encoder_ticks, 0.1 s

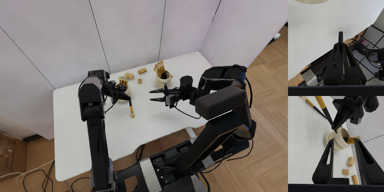R joints 36 127 -29 -85 29 -56, 319 1 190, 40 90 -17, 63 -14 76, 36. L joints -13 146 -115 61 -47 -18, 390 114 127, -19 -70 -69, 17 -71 68, 8. Camera -44 193 802, 51 -21 -83, -37 -93 0
2461,3491,1713,1083,2379,1411,36,1898,3708,735,2745,1512,1845,8

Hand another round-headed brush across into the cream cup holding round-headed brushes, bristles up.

2481,3488,1701,1095,2396,1376,36,1884,3700,761,2718,1476,1809,0
